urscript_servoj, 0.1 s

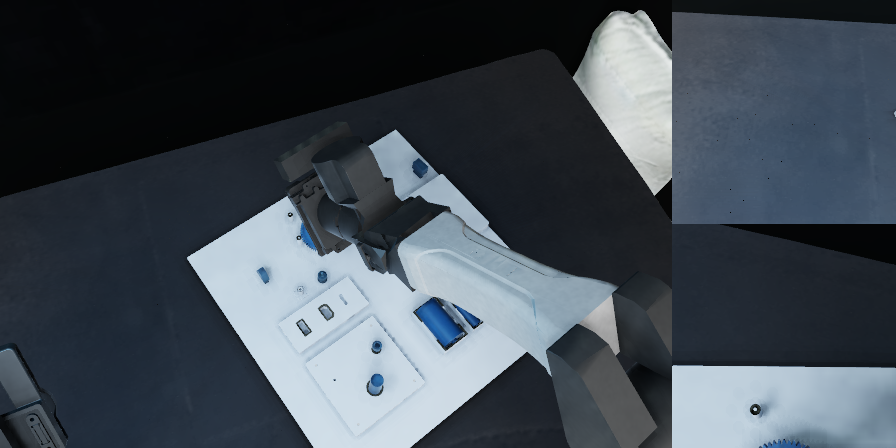R joints 16 114 79 -8 0 0, 488 -115 51, 69 19 -70, 26 -96 0, 29. L joints 0 71 69 -41 0 -1, 330 251 208, 73 0 -69, 1 -100 2, 74. Camera 148 7 755, 42 -18 -89, -37 -93 1
servoj([0.2716, 1.9957, 1.3711, -0.1466, 0.0038, 0.0002]) # right
rq_move(155) # right
servoj([0.0047, 1.2464, 1.2101, -0.7206, 0.0007, -0.0161]) # left
rq_move(1) # left

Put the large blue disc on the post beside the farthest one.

servoj([0.3142, 1.8898, 1.2539, -0.0292, 0.0055, -0.0005]) # right
rq_move(255) # right
